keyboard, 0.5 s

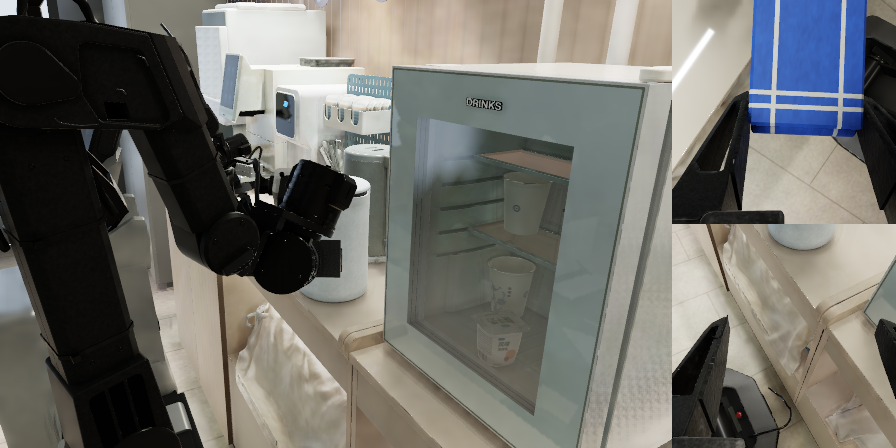R -45 269 627, 3 38 92, 100 -1 -3, 77. L -188 374 1054, 49 81 -33, -46 -8 -88, 52. Camera 494, 0 33 94, 100 -1 0

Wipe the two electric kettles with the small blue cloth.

R> a7 f41 w99 i1 q22 j1 x1 L> d49 r31 s116 e22 l3 x40
